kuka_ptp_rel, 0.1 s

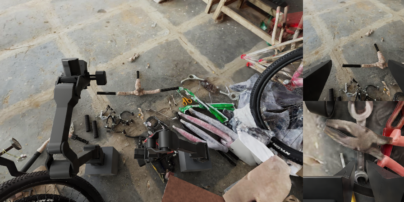R joints 86 133 39 6 5 63, 30 -19 17, 8 3 -100, 39 -92 0, 17. L joints 0 69 74 -44 -1 0, 350 269 486, 77 1 -63, 0 -100 -1, 86. Camera -132 -4 1119, 46 -3 -89, -5 -100 1

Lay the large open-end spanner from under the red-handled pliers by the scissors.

R: PTP_REL {A1 -0.01, A2 0.42, A3 0.07, A4 0.36, A5 0.00, A6 0.00}
R: GRIP(16.8)
